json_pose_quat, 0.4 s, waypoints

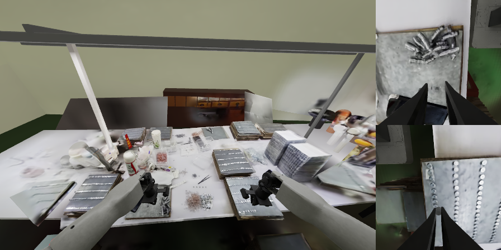R 492 -331 116, 0 12 -99, 100 0 0, 8. L 526 234 71, 0 -13 -99, -100 0 0, 28. Base. Camera 150 57 828, 86 -2 -52, -1 -100 2
{"right": {"position": [0.492, -0.331, 0.116], "rotation": [0.044, -0.707, -0.704, -0.044], "gripper": 0.008}, "left": {"position": [0.526, 0.234, 0.071], "rotation": [0.047, 0.705, -0.706, 0.046], "gripper": 0.028}, "base": [0.000, 0.000, 0.000]}

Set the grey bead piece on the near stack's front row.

{"right": {"position": [0.489, -0.367, 0.096], "rotation": [-0.003, -0.707, -0.708, 0.000], "gripper": 0.003}, "left": {"position": [0.530, 0.265, 0.051], "rotation": [-0.003, 0.706, -0.708, 0.003]}}
